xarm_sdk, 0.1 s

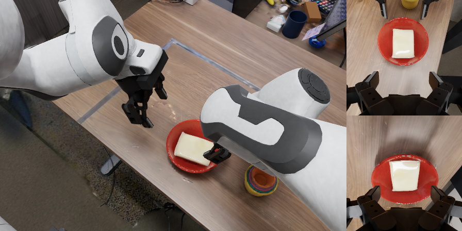R 460 133 114, -12 38 -92, -96 -29 0, 85. L 416 283 167, 11 -41 -91, -96 -28 2, 85. Camera 139 20 782, 41 31 -86, 62 -79 1
right.set_servo_cartesian([460.4, 133.0, 114.1, 179.8, 23.3, -73.5])
right.set_gripper_position(849)
left.set_servo_cartesian([416.5, 282.5, 166.6, 178.9, -25.1, -73.0])
left.set_gripper_position(846)

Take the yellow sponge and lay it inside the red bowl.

finish()
